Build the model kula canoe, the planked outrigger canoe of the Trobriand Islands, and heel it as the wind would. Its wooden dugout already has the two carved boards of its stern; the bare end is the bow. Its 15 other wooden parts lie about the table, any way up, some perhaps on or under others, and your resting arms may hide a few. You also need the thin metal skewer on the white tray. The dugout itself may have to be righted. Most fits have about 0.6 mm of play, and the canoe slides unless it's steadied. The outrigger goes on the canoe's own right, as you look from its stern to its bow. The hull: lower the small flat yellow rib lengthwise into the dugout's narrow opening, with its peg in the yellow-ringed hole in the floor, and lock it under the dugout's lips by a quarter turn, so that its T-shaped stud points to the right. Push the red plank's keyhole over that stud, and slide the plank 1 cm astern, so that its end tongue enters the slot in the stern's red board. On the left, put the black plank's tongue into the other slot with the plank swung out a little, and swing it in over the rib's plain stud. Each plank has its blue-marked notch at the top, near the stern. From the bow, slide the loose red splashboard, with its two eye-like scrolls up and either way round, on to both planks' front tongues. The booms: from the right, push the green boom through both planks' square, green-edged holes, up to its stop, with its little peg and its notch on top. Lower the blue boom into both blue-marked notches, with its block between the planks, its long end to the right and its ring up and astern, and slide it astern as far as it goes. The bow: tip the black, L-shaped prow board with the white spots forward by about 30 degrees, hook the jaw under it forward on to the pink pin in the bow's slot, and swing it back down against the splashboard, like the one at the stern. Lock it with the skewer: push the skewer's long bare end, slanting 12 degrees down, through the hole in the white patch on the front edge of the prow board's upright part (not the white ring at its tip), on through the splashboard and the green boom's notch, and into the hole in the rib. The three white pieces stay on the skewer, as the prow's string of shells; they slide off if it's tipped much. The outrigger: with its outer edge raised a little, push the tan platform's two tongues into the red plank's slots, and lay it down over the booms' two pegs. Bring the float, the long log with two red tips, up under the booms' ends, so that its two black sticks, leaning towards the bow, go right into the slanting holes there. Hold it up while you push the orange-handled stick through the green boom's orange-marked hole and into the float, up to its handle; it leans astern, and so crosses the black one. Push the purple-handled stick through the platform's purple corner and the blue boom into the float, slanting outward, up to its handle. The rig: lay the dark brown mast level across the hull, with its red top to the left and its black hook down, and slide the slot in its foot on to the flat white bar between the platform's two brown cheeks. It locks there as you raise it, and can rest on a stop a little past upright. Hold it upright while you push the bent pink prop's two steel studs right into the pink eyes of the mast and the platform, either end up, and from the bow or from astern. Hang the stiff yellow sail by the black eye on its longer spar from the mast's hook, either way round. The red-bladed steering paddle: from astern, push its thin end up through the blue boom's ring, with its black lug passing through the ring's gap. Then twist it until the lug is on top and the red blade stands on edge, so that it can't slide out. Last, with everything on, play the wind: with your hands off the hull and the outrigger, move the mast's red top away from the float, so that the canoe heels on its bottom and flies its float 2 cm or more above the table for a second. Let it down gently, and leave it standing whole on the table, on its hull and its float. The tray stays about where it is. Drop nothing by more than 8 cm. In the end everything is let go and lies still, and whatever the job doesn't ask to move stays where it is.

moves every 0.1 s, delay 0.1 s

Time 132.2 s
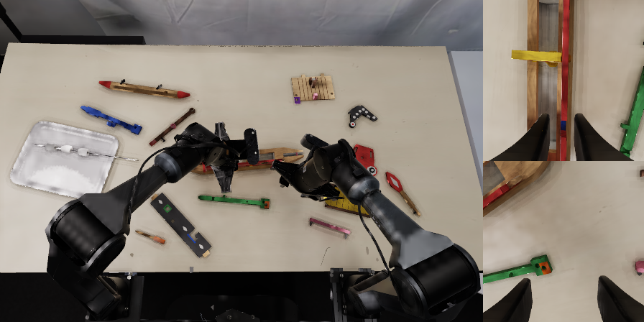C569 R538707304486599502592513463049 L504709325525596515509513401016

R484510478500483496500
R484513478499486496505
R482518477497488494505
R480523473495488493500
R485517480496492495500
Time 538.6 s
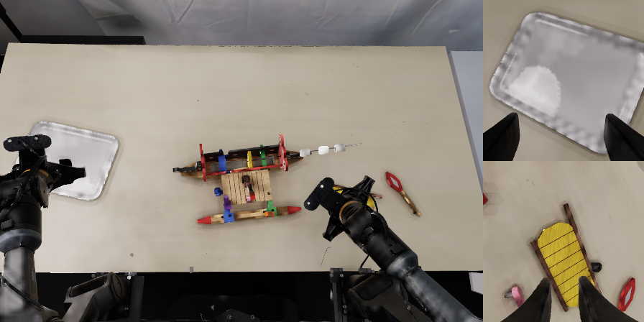C569 R569706296514589543552456573020 L395691316476583550597517518060

R518520479496487496500 L501499483498487489500
R516518480496488497500 L502498484498488490500
R510511488498491498500 L501497488498492493500
R507509491499493499500 L501497490499493494500
R505507492500494499500 L502497491499493495500
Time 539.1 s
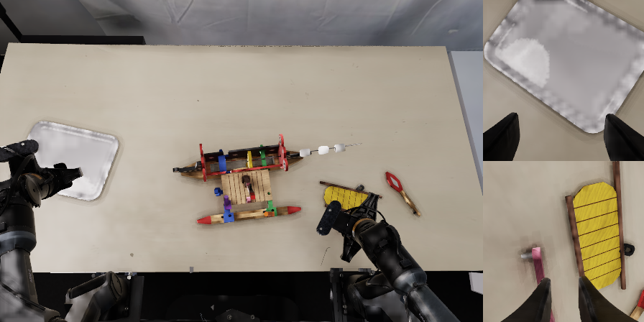C569 R576715286513592536537461585020 L395692310480588543594505533060

R505507492500494499500 L502497492499493495500
R504506494501495499500 L502497492500494496500
R503504496501496500500 L501496493500495496500
R503503497501497500500 L501497494500496497500
R503502498501497500500 L501497494500497497500
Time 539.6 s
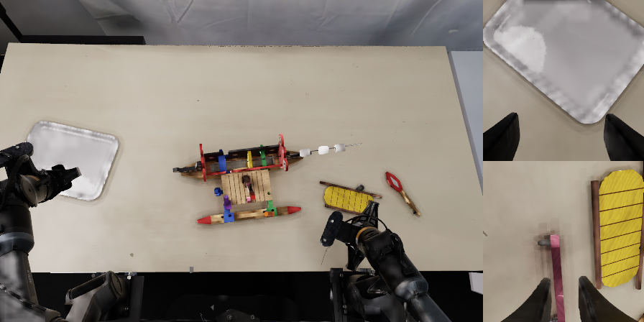C569 R578719282512593535531463588020 L396692308482590541592500540060

R502502498501497500500 L501497495500497498500
R502502498501497500500 L501496495500497498500
R502501499502497500500 L501496495500497498500
R501499502 L500496496
R500497503 L500497497
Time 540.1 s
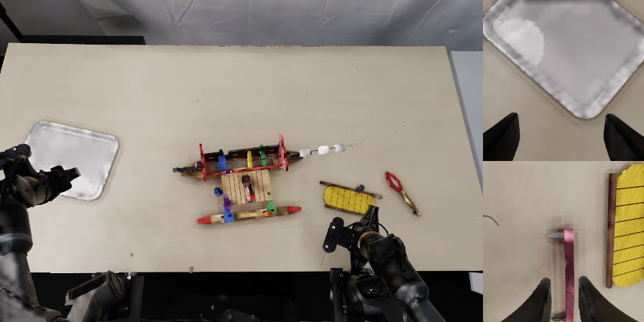C569 R579721280511593534527464589020 L396692306484591539590497543060

R500497503 L500497498
R500497503 L500497498
R500497503 L500497498
R500498503 L500497498
R500498502 L500498499
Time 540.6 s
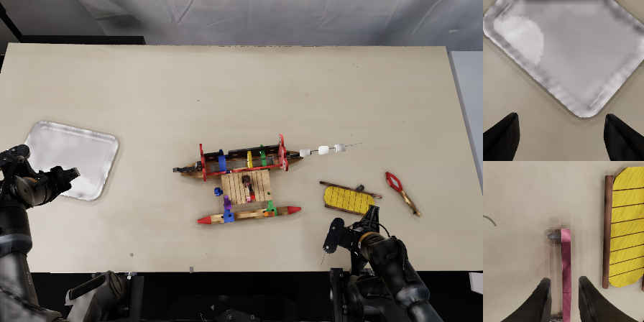C569 R579720280511593535526463589020 L396692306484591540590497544060

R500499502
R500499502
hold
hold
hold
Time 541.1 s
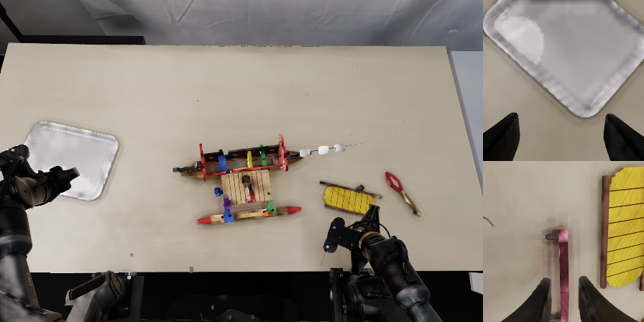C569 R579720281510593536526462589020 L396691306484590540590496544060

R501510504
R502520508499501500500
R501519506
R502518505
R503518504
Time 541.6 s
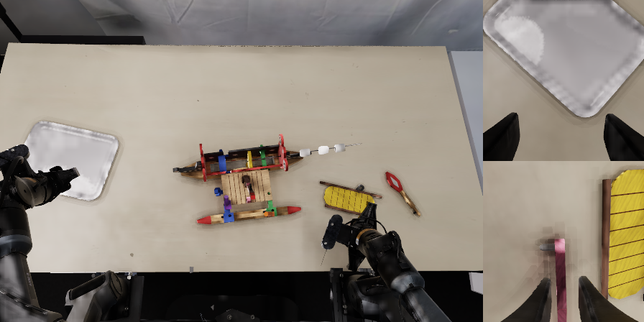C569 R579724283510593537527462589020 L396691306484590540590496544060

R503517502
R502514501
R501509499
R501505498
R501504496
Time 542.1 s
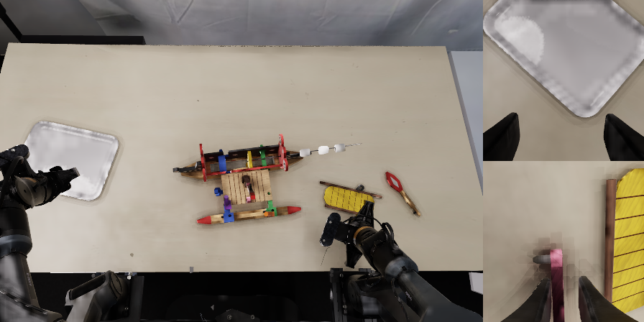C569 R580729285510592537527462588020 L396691306484590540590496544060

R501504496
R501504496
R501503495
R501502496498499500480
R501502497498499500480
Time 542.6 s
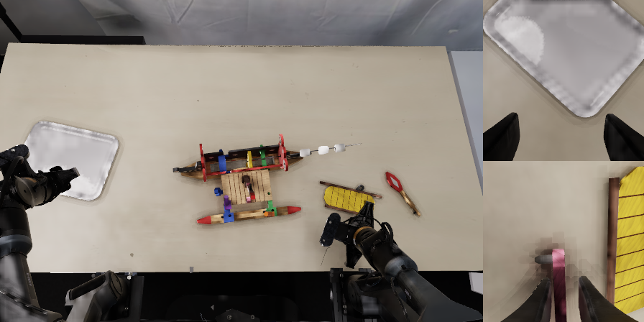C569 R580729285510593536527462588014 L396691306484590540590496544060

R501501498499500500493
R500501498499500500493
R500501498499500500493
R500495498
R501489499
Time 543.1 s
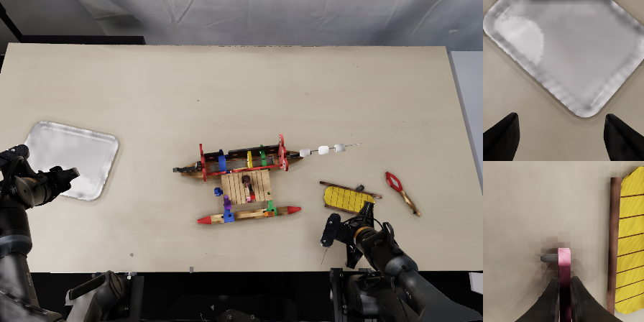C569 R580729285510593536527463589007 L396691306484590540590496544060

R501484499
R501479502
R500483504
R500489505
R500493505
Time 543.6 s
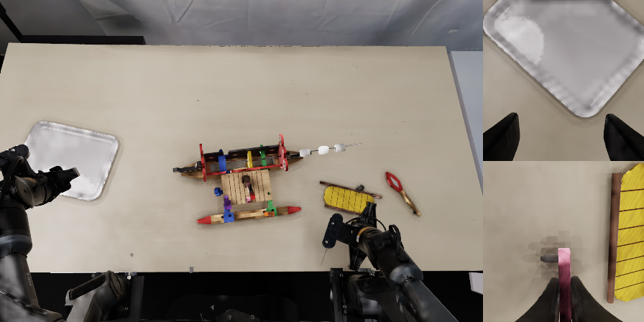C569 R580726283510594532526466590007 L396691306484590540590496544060

R500494506
R500494506503500500493
R500494506503501500493
R500495505
R500497503
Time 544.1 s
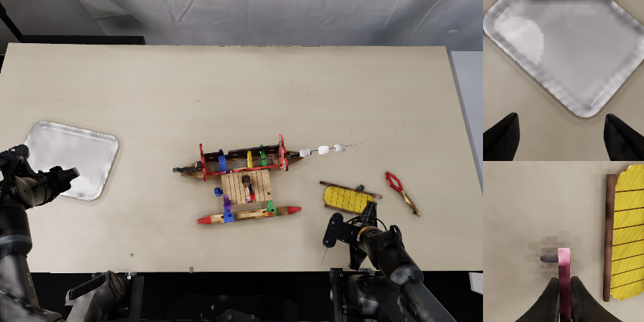C569 R580725283510594534527465590007 L396691306484590540590496544060

R500499502
hold
hold
R501485504
R502471507500500499493
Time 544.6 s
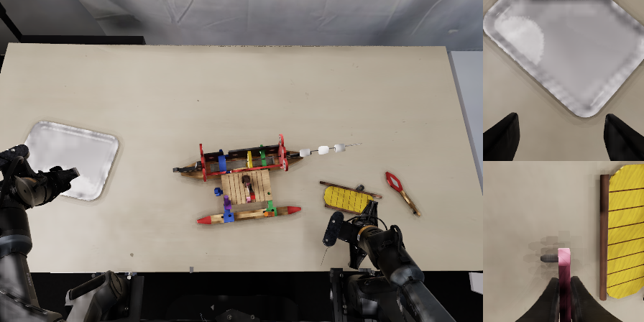C569 R580724284510593535528464589007 L396691306484590540590496544060

R503461508500500498493
R502473503
R500472498498500499493
R498467495498498500493
R497460494498497500494
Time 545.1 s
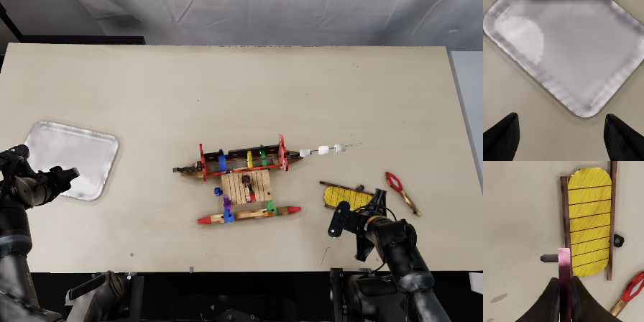C569 R581710288513592536527462588007 L396691306484590540590496544060

R497473493497497500494
R497482494495492495494
R496485496495486491494
R497489500495482487494
R499495503495481485494
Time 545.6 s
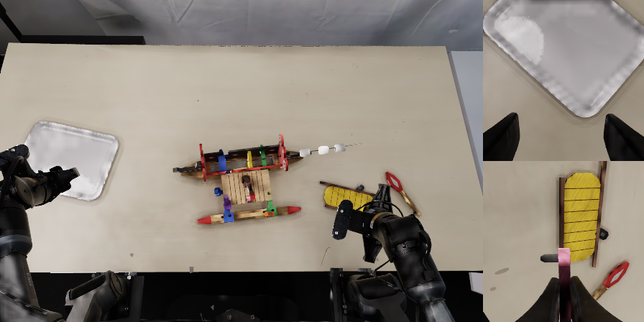C569 R580699286514593534516464592007 L396691306484590540590496544060

R498500507496481484494
R497503509496481484494
R496502511497481484494
R494501512498481484494
R492500513500481484494
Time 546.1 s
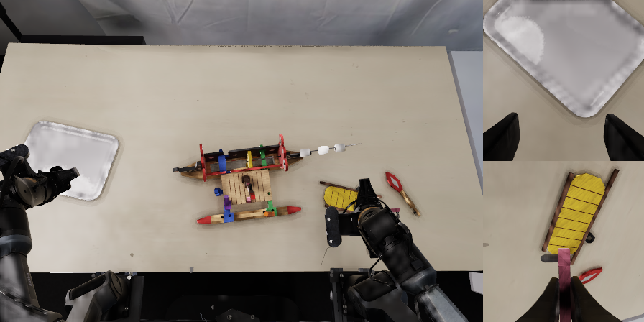C569 R578698290524590537482467593007 L396691306484590540590496544060

R490500514501481484494
R488499514502482485494 L511496509500508502500
R487499514502481485494 L521492518499516505500
R484498514502481485494 L531489524499522506494
R482498514503481485494 L534490524499524507494
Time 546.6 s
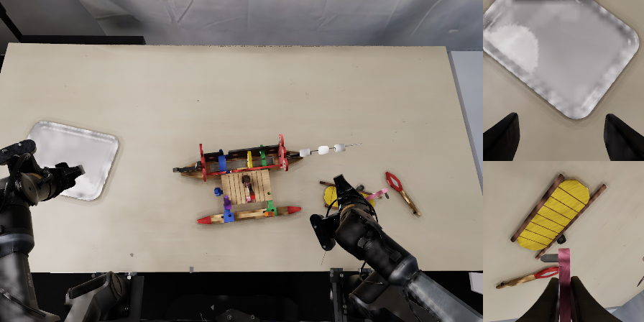C569 R572697295529583547450471582007 L400689309486590542594498535059

R488499510502487490494 L523496515499516505500
R487499509503487490494 L523497514499516505500
R483498509503485489494 L528495516499519506500
R485499507503488491494 L523496513499516505500
R484498507503487491494 L526495512499517505492
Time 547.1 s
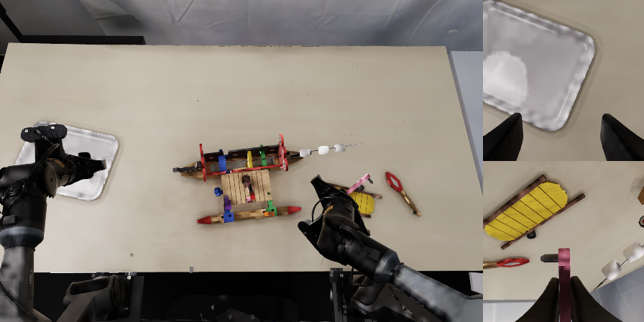C569 R564696300529577557430477567007 L413685317491588546599504511055

R481498508504486490494 L531495512499519506492
R484498506504488492494 L526496510499516506500
R481498505504487491494 L528496509499517506500
R477498505505485491494 L533495509500519506500
R481499504504488492494 L528496508500516505500
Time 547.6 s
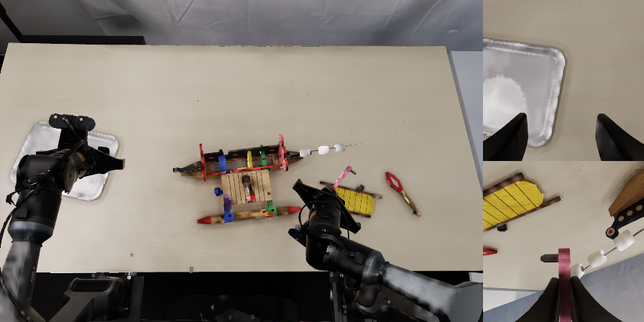C569 R556695302525571566416481551007 L425681322496587549599510488048

R482498503504488493494 L530495507500516506493
R481498503504488493494 L534495506500518506493
R483499502504490493494 L530496505500516506500
R484499501504491494494 L532496503501517506500
R485499501504491495494 L536495502502518506500
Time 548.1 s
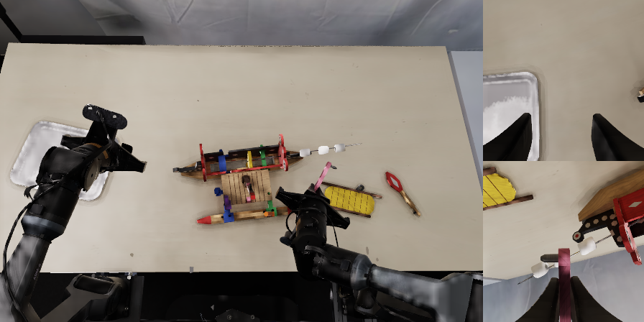C569 R547694302517565574407485535007 L439678325503586551593516467041

R489499501503493495494 L532495502501516506500
R488500500503493495494 L534495500501517506493
R487500499503492495494 L536494498502518506493
R488500500503493495494 L533496498502516505500
R488500499503493495494 L534495496502516505495
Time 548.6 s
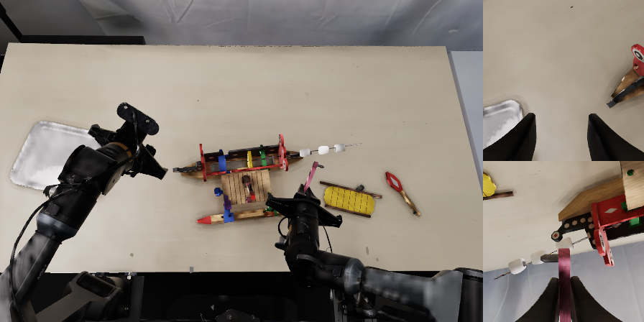C569 R541693302511561578404488523007 L454674325510585552582523447035

R487500499503493495494 L537494494503517506500
R488500499503493496494 L534495494503517506500
R488500498503493496494 L535495492503517505500
R487500498503493496494 L537495490503517505500
R488501498503493496494 L535495489503516505500
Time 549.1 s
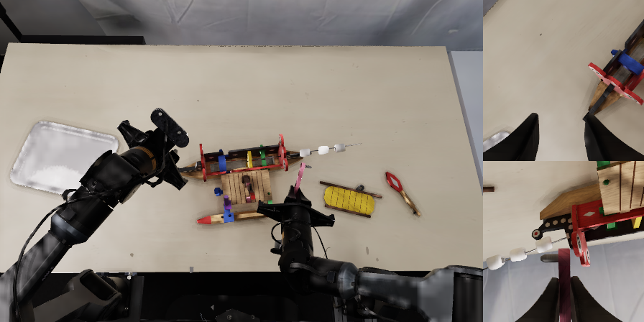C569 R536693301505558581401490513007 L470670322518583553567529432031

R488501497503493496494 L535494487503517505493
R487501497504493496494 L536494485504517505493
R488501497503493496494 L534495485504517505500
R488501497503493496494 L534495483504517505500
R488502497503493496494 L535494480504517505500
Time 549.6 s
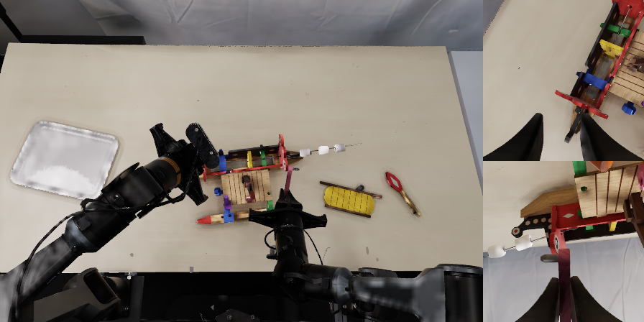C569 R530693299498555584400493503007 L485667315527581552548535420025

R488502496503493496494 L534494480505516505500
R487503496503493496494 L533495478505516504500
R487503495503493497494 L533496476505517504500
R488503495503493497494 L532496475505516504500
R488505495503493497494 L532502474505516504500
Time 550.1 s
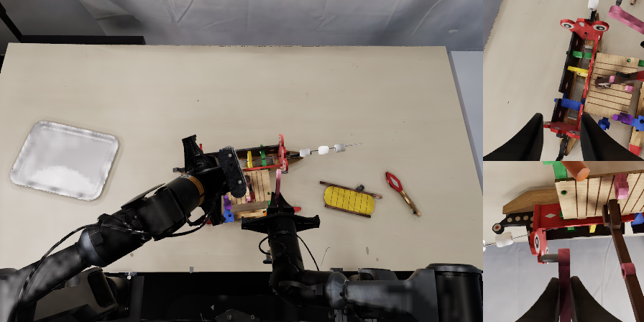C569 R525693297492552585400495493007 L500663305537579550528542413025

R488506495503493496494 L532509473506516503500
R489508495503494496494 L530513475505515503500
R493510496502495497494 L521524483504510502500
R496511498501497497494 L511531491502505501500
R499512499501498497494 L505532497
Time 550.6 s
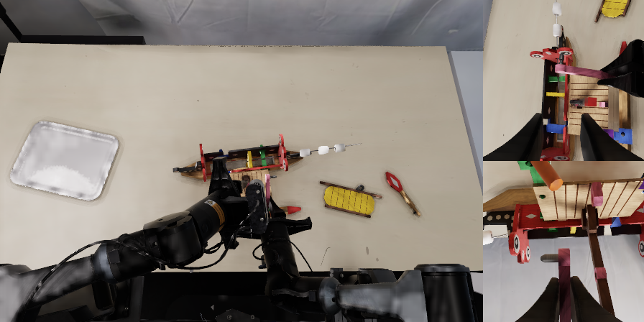C569 R520694295486549586401497486007 L510666295543577547510547413025

R500512499501498497494 L504528498
R501511499501498497494 L504523498
R501509499500498497494 L504519498500503500500
R501508499500499497494 L504516499
R502510499500499497494 L504511499
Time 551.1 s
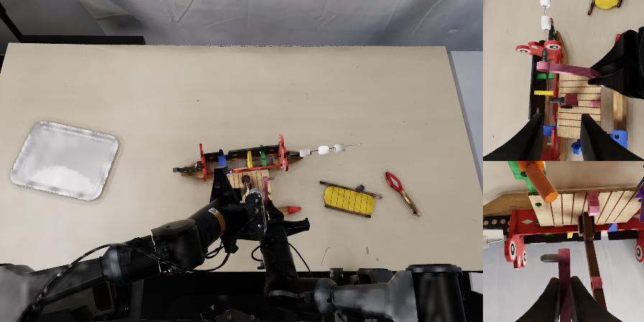C569 R519696295485548586401497485007 L510675294543577547510548413025

R503512499500499497494 L503508499
R503514500500499497494 L503507499
R503514500500499497494 L502507499
R503513500500499497494 L502507500
R503510500500499497494 L502507500
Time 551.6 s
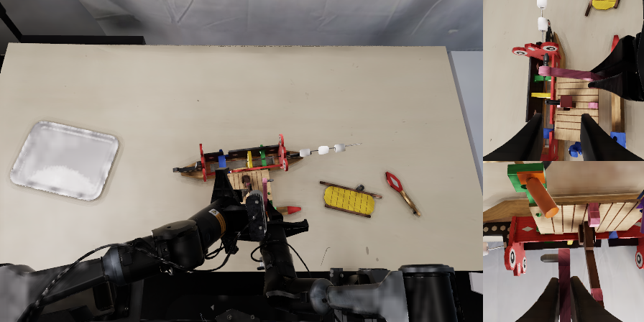C569 R519699295485549586401497485007 L511676294544577546509548412025

R503507500500499497494 L502505500
R503506499500499497494 L501503500
R503506500500499497494
R503506500500499497494
R503505500500499497494
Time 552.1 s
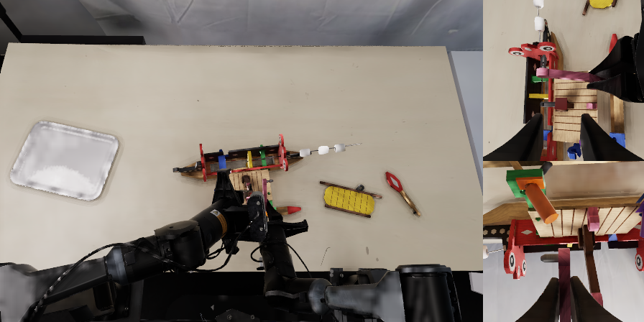C569 R519700295485549586401497484007 L511678294544577546508548412025

R503504500
R502502500
hold
hold
hold
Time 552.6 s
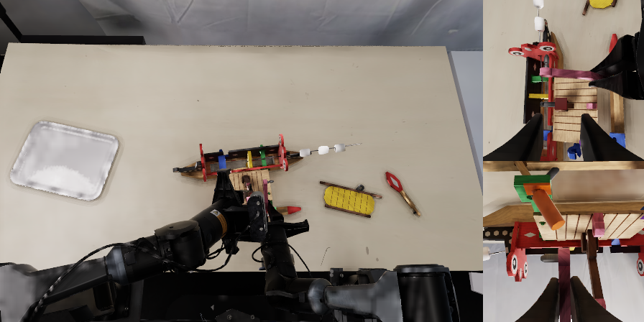C569 R520701295485549586401499484007 L511678294544577546508548412025

L505502502501500499500
L508504504502500499500
L510505506503500499500
L507503504
L505503503
L504504503
